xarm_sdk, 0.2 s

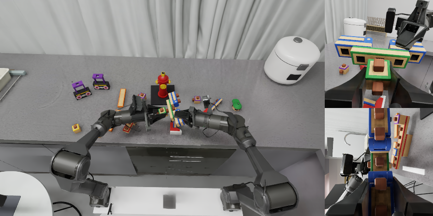R 263 -50 201, 32 91 -26, 4 -29 -96, 31. L 287 21 181, 23 -97 -7, -97 -23 5, 31. Camera -145 11 870, 55 1 -83, 3 -100 0
right.set_servo_cartesian([262.6, -49.7, 200.8, -105.5, -7.5, -17.5])
right.set_gripper_position(265)
left.set_servo_cartesian([287.2, 20.9, 180.6, 145.6, -85.1, -42.4])
left.set_gripper_position(265)

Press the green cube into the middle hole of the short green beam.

right.set_servo_cartesian([260.9, -48.9, 201.3, -105.5, -7.4, -16.7])
right.set_gripper_position(0)
left.set_servo_cartesian([281.9, 27.8, 179.8, 145.2, -85.1, -41.4])
left.set_gripper_position(0)
